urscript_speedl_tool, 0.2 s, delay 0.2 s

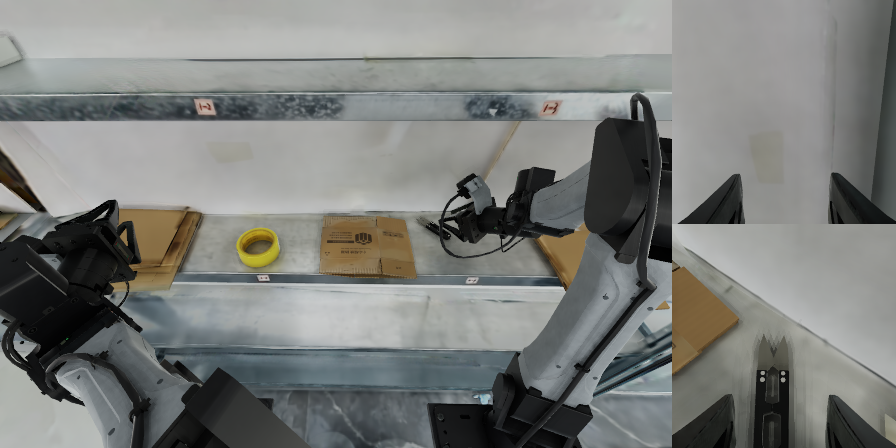R 270 487 511, -52 54 66, 77 -4 64, 46. L -348 310 332, -16 0 99, -1 -100 0, 43. Camera 547, -1 70 71, 100 1 0

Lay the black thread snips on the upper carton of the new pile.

speedl(in_tool([-0.019, 0.006, 0.037, -0.01, 0.06, 0.01]), a=5) # right
rq_move(135) # right
speedl(in_tool([0.000, 0.000, 0.000, 0.00, 0.00, 0.00]), a=5) # left
rq_move(141) # left
